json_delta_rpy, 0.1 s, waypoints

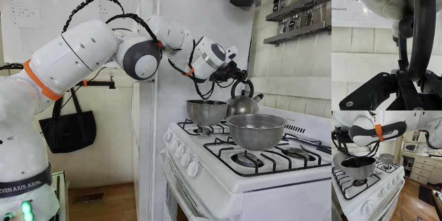R 952 -8 251, 83 -23 -51, 26 96 0, 17. Camera 108 -544 232, 52 83 -17, 85 -53 3

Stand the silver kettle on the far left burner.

{"arm": {"position": {"x": 4.3, "y": -0.5, "z": -0.6}, "rotation": {"roll": -0.6, "pitch": -2.1, "yaw": -0.2}, "grip": 0.00}}
